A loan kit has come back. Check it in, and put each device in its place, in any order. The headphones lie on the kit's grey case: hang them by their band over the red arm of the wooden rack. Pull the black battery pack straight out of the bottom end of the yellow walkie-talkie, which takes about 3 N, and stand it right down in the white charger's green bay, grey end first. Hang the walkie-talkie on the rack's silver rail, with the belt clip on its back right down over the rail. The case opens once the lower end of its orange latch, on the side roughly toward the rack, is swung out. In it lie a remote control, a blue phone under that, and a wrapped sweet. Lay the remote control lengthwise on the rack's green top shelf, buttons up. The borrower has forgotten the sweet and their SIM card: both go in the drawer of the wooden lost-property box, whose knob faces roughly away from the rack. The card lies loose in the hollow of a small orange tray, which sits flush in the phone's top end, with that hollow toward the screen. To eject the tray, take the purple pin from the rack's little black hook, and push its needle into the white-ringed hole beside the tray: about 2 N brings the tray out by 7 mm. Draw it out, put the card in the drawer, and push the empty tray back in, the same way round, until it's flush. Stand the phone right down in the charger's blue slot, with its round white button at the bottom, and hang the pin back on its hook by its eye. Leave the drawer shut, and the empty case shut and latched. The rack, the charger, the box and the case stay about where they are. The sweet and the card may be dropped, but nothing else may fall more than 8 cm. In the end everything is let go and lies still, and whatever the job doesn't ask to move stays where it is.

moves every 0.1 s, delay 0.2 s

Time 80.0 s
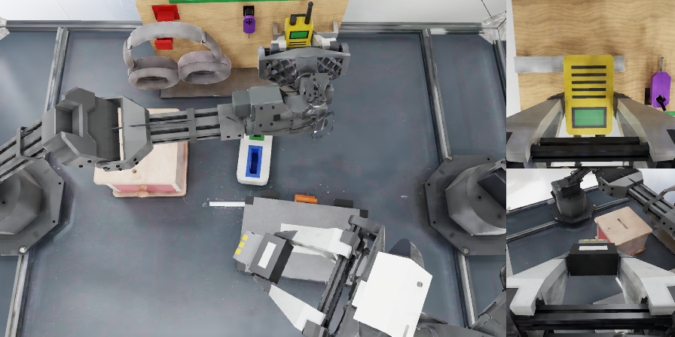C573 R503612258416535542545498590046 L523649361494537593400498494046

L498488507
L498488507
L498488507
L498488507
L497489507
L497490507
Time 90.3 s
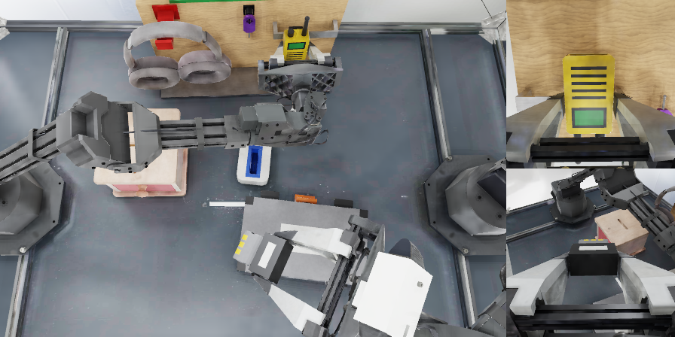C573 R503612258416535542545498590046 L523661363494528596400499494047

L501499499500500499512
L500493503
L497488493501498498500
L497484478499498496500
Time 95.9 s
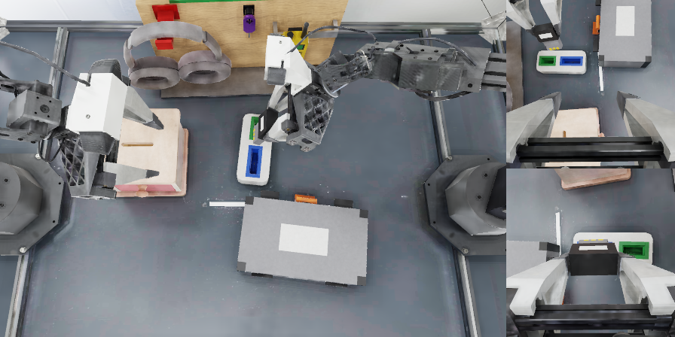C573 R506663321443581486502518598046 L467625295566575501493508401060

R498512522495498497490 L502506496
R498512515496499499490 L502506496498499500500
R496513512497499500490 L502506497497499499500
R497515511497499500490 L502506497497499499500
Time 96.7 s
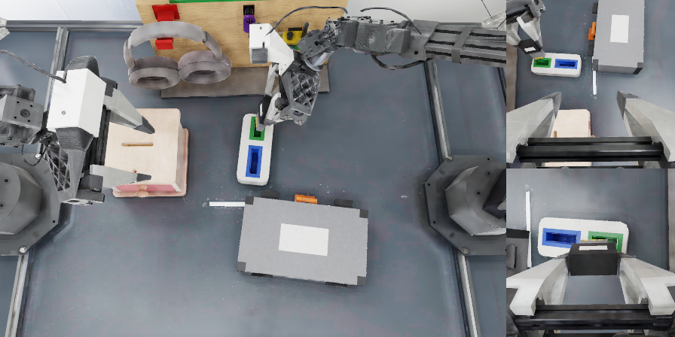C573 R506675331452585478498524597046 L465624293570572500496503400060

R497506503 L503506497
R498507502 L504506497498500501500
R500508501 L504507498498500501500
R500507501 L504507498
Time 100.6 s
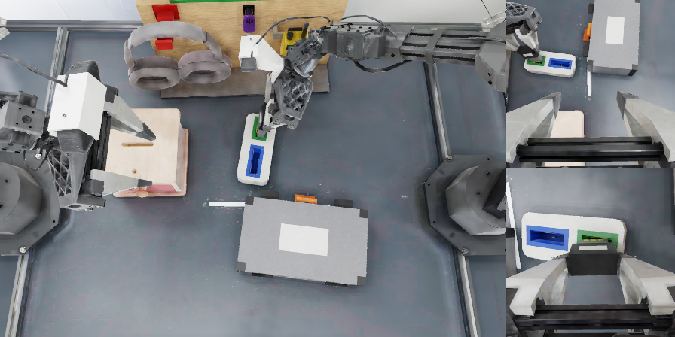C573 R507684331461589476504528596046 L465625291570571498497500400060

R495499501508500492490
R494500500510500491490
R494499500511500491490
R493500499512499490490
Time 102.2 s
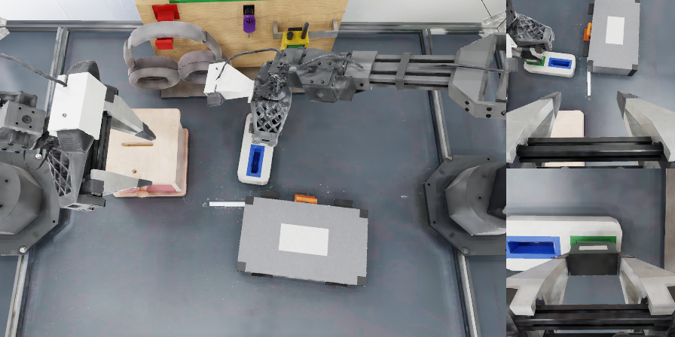C573 R504687331487599502510499599046 L465625291570571498497500400060

R499498500
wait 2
R500502499
R500505499
R501508499500501500490
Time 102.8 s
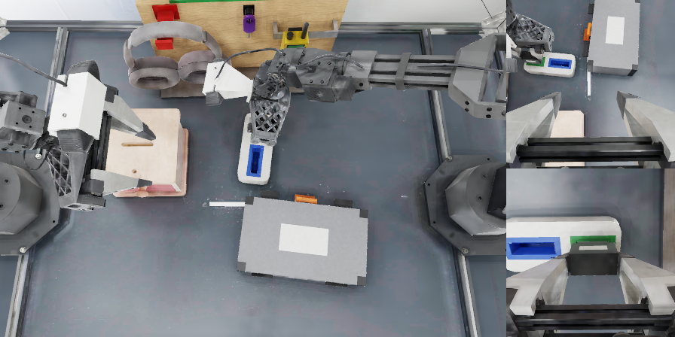C573 R504687331486599503510499599046 L465625291570571498497500400060

R503510499
R504511499
R505509498
R505508498
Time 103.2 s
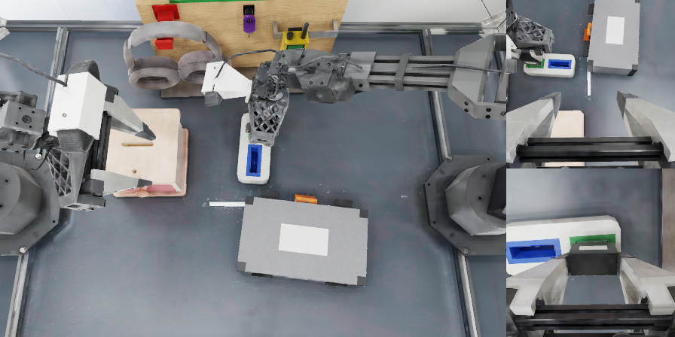C573 R503687331484599504511498599046 L465625291570571498497500400060

R505508498
R505507498
R505507498
R505506498
R504504499
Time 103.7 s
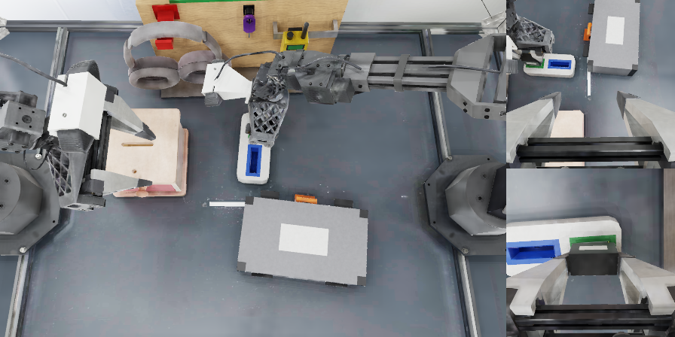C573 R503688331485599504511498599046 L465625291570571498497500400060

R503502500
R502501500
R502501499
R502501500
R502501500
R502501500
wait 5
R500500500500500500517 L496510493499491500500
R500501500500500500517 L493519485498483501500
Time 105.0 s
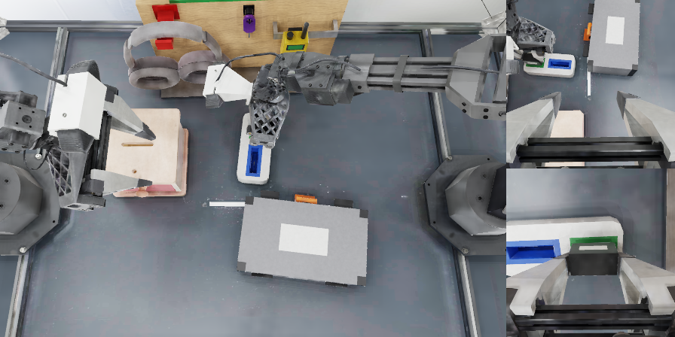C573 R503689331485599503511498599046 L465625291570571498497500400060

R499500500500500500513 L491525476499482501500
R497498502 L491527476501482501500
R499482501500501501500 L492525482502483502500
R501468500500502501500 L492523485503486502500
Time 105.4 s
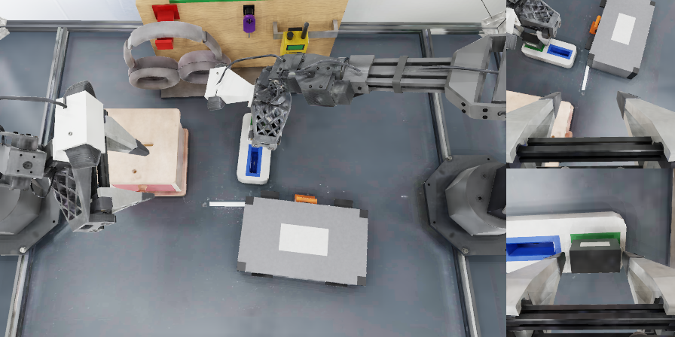C573 R505690330487599502511499599061 L462633286568572512524494403060

R501454500500503502500 L493521488503487502500
R498460502501502504500 L496513492502492501500
R500461497498507503500 L495515492502490502500
R503458492495513502500 L493520491501485502500
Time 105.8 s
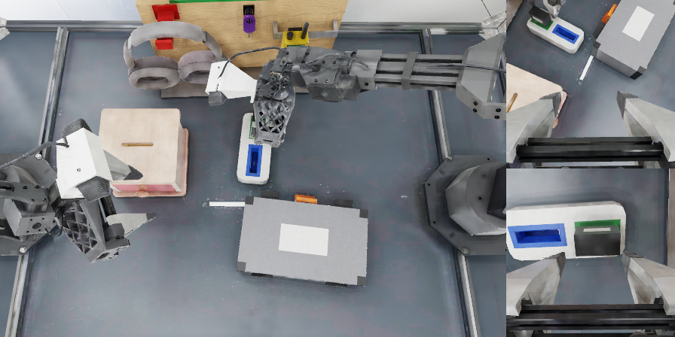C573 R507682329489599501513500599061 L460639280564574523540495408060

R502461494496512502500 L493517490501488502500
R502467492496514502500 L492519491501487502500
R503473489494517501500 L492523494501483501500
R505477486493519500500 L491527496501480502500
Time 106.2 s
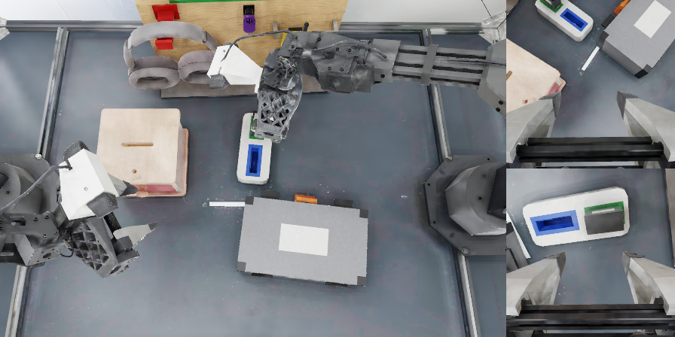C573 R509673326491599496528506596061 L459645278557576533556494417060

R505482485492519499500 L490528498501480502500
R506487484492519499500 L490527503501479502496
R507492484492519498500 L489527505500479503500
R508495482492518497500 L489528510500478503494
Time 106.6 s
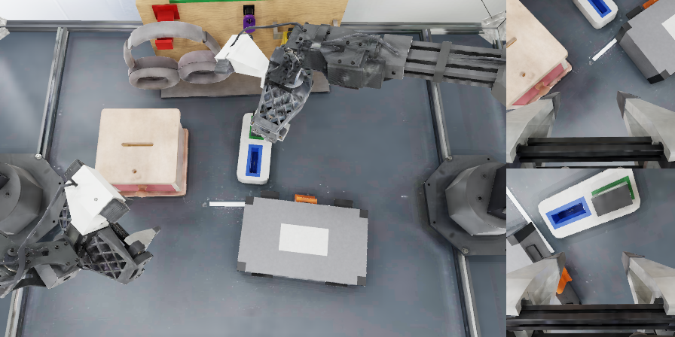C573 R512669321492599488551514585061 L456655277544577545576493436059

R509497483492518497500 L489528513500478503500
R509498482493519497500 L490527518500477503495
R509498482493519497500 L489528522500477503500
R509498482493519496500 L491521519501482502495
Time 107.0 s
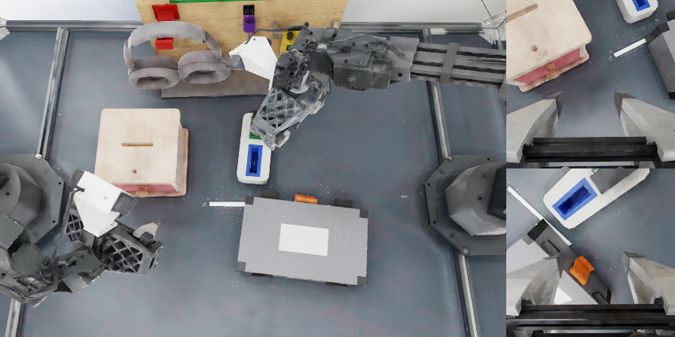C573 R515670315494598479571519568061 L453665279529580553591495459052

R508499482492518496500 L493514515501488502500
R508499481492518495500 L494510510501492501500
R508499481493518495500 L494510510501492501500
R509500481493518494500 L494510510501492501500
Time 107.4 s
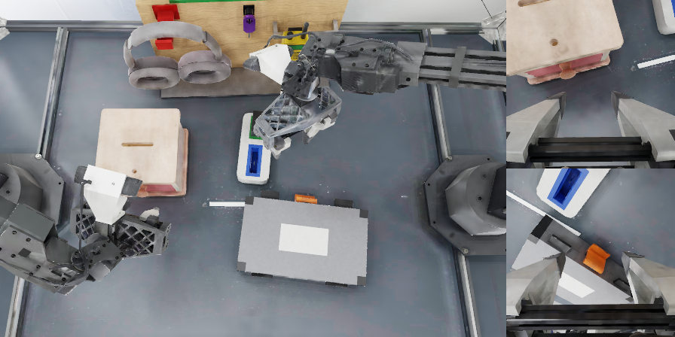C573 R519672310495596471587518546061 L451671283518581556597496475048

R509501481493518495500 L494509510501492501500
R508505481493518495500 L494509511501491501500
R508508482493518494500 L494509510501492501500
R508514482493517494495 L494510511501492502500
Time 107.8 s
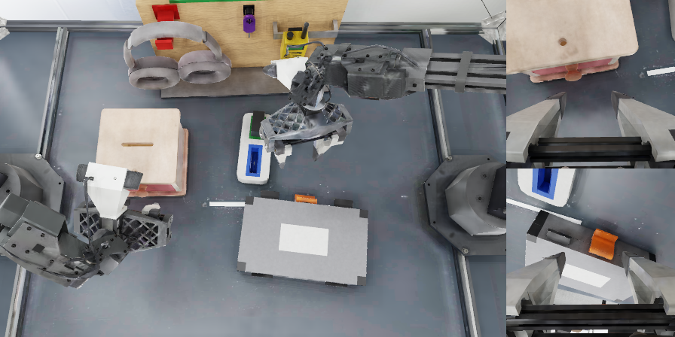C573 R522674304496593464597513522061 L450674285512582556599496485048

R508517483493516494495 L494509510501492502500
R505514487495511496500 L495506508501494501500
R504514490496508496493 L495504506501496501500
R503515491497506497493 L496503505502497501500
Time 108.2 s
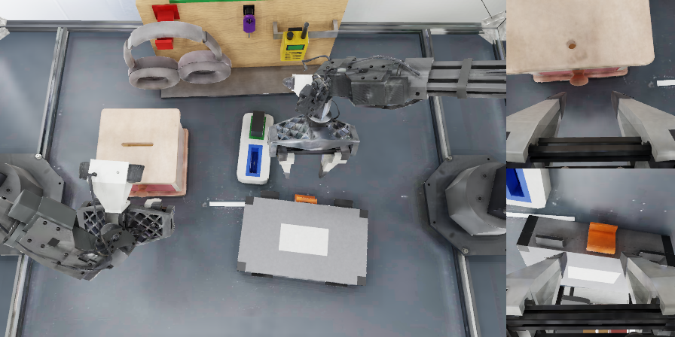C573 R525679299494590457600507502057 L449678287506582556600497493048

R504516492497505497500 L495503506502497501500
R503514493498504497500 L496502506502497500500
R503512494498504497500 L496501505502497500500
R503511494498503497500 L496501505
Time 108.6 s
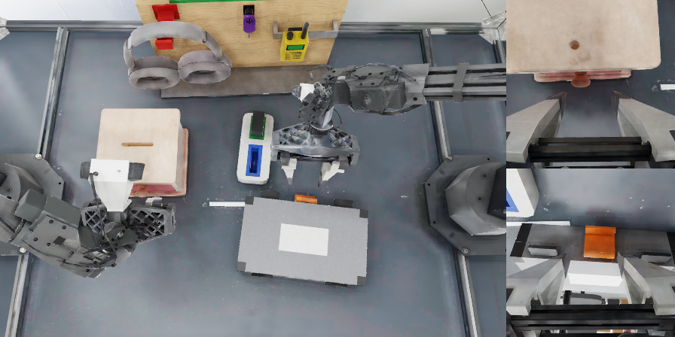C573 R526683297494589455600504495051 L449679288504582557600498496048

R503511494498503497500 L496501505
R503511494498503497500 L496501505501498501500
R503509495498502498500 L496501505
R502506496 L496501504
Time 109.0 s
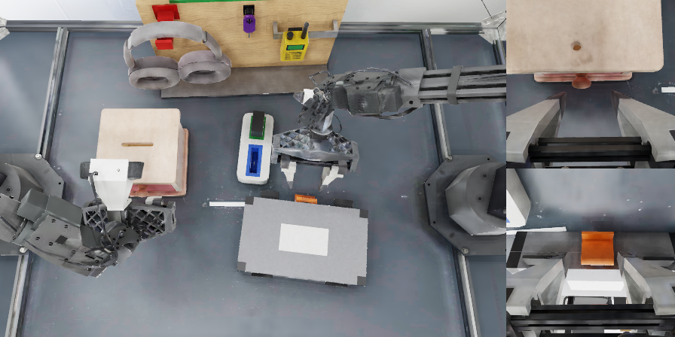C573 R527686296494588454599502490051 L449679288504582557600497498048

R502504497 L496500504
R501503497 L496500504
R502503498 L496500504
R502503498 L498499503
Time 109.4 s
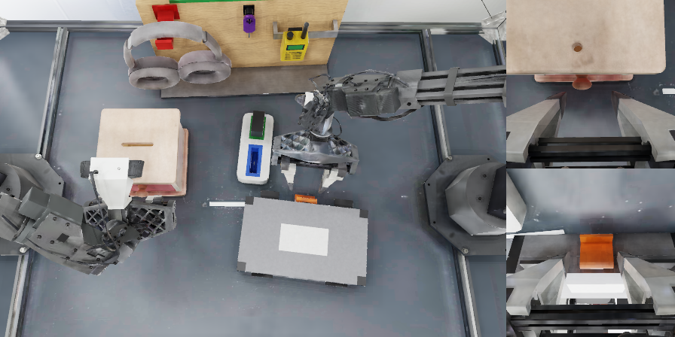C573 R527687296494588453599501489051 L448680289503582556600498498048

R501502498 L498499502
R500501498
hold
hold
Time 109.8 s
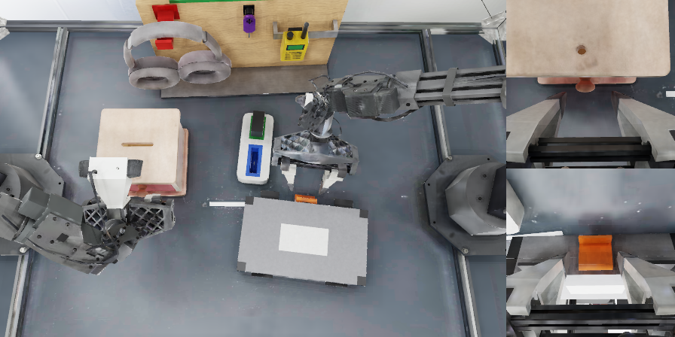C573 R527688295495588452599500489051 L448680289502582557600498499048

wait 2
R500505496 L499505503
R500509494 L498510505
R500511492 L497512506501500500500
R500508495501500500500 L498509505
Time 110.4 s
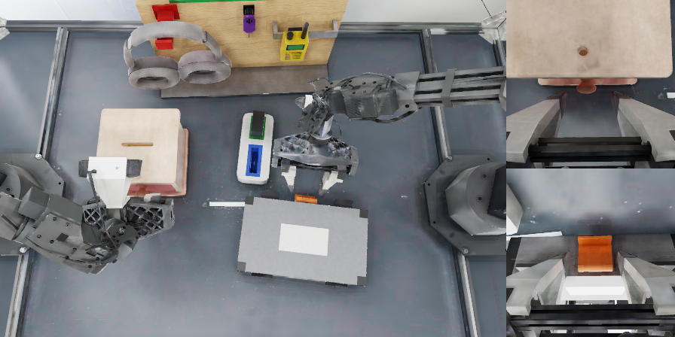C573 R527689294495588452599500489051 L447681290502582557600498499048

R499506496 L499508504
R500506496 L500508505
R500507497 L500509506
R500507497 L500509506
